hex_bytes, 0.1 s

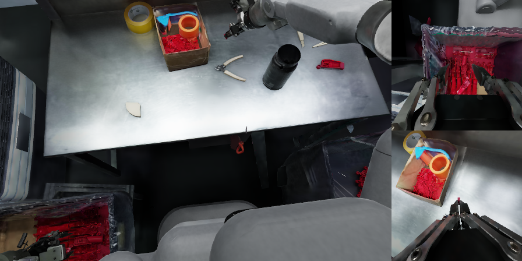R 109 758 584, -37 88 30, 80 13 59, 6. L -422 937 -105, 26 95 16, 16 12 -98, 56. Camera 849, 0 95 30, 100 0 0

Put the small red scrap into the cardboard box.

86975A82E819830831FFF8008008008008008005D9
